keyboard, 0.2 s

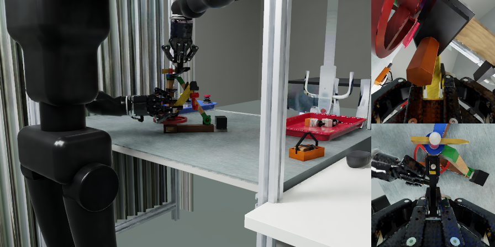R -23 50 1268, -7 99 15, 91 0 42, 12. L -24 175 1272, 99 1 14, -7 -82 57, 22. Camera 289, 0 19 98, 100 1 0

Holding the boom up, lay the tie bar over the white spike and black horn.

R> d1 f2 s2 i1 x12 L> x6
